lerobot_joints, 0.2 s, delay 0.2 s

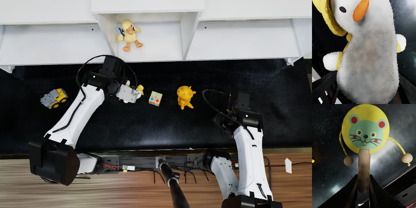R joints -11 59 41 -65 3 34, 158 -292 85, 9 -8 -99, -73 -69 -1, 14. L joints -19 90 67 -51 0 93, 317 138 97, 25 -9 -96, -89 37 -26, 70. Camera 53 -1 870, 25 -2 -97, -3 -100 2
{"right_j1.pos": -11.3, "right_j2.pos": 59.1, "right_j3.pos": 40.5, "right_j4.pos": -64.8, "right_j5.pos": 3.4, "right_j6.pos": 34.5, "right_grip.pos": 15, "left_j1.pos": -18.7, "left_j2.pos": 90.5, "left_j3.pos": 66.9, "left_j4.pos": -50.9, "left_j5.pos": 0.1, "left_j6.pos": 93.3, "left_grip.pos": 76}

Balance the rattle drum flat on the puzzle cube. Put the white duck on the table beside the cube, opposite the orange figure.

{"right_j1.pos": 17.2, "right_j2.pos": 54.3, "right_j3.pos": 38.2, "right_j4.pos": -69.9, "right_j5.pos": 6.2, "right_j6.pos": 55.1, "right_grip.pos": 0, "left_j1.pos": -13.0, "left_j2.pos": 93.2, "left_j3.pos": 58.0, "left_j4.pos": -44.9, "left_j5.pos": 3.1, "left_j6.pos": 106.6, "left_grip.pos": 32}
